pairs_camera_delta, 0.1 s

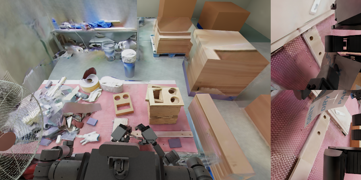R 43 411 1098, -47 50 72, 2 82 -57, 94, tips -59 -41 149, -88 -149 147, -63 -166 144, -6 -90 64. L -53 399 1103, 53 60 61, 18 -77 61, 0, tips -58 99 109, -54 107 107, -23 104 98, -11 105 32. Camera 1216, 1 -67 -74

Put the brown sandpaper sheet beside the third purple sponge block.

R: position x=+10 y=-6 z=-8 grip=+11 thumb thumb_x=+0 thumb_y=+3 thumb_z=+1 index index_x=-3 index_y=-5 index_z=+0 middle middle_x=-3 middle_y=-5 middle_z=+0 ring ring_x=+0 ring_y=+0 ring_z=+0 | L: position x=-9 y=-7 z=-5 rotation rx=-0.4 ry=-0.2 rz=+0.0 thumb thumb_x=+0 thumb_y=+0 thumb_z=+0 index index_x=+0 index_y=+0 index_z=+0 middle middle_x=+0 middle_y=+0 middle_z=+0 ring ring_x=+0 ring_y=+0 ring_z=+0
